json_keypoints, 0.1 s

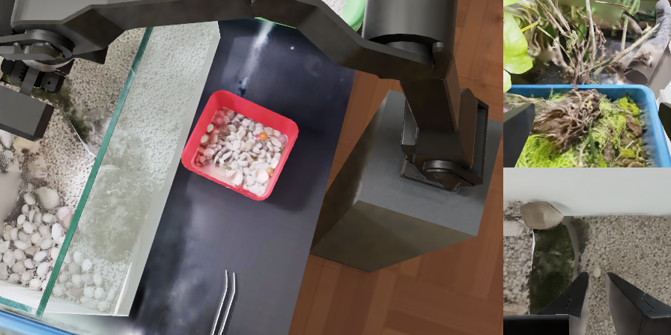R 444 -198 87, 40 -17 -90, -7 -99 15, 12. L 352 228 299, 79 -1 -61, 0 -100 1, 86. Camera 148 -2 762, 6 -20 -98, -95 -30 0
{"right": {"points": [396.3, -177.3, 195.1, 444.9, -181.8, 84.3, 442.6, -213.5, 89.2]}, "left": {"points": [256.9, 229.3, 372.3, 351.8, 175.2, 299.7, 352.2, 281.2, 298.5]}}

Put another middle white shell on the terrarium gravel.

{"right": {"points": [376.9, -175.2, 238.0, 428.2, -168.2, 128.6, 427.2, -199.8, 130.7]}, "left": {"points": [256.9, 229.3, 372.4, 351.8, 175.2, 299.8, 352.2, 281.2, 298.6]}}
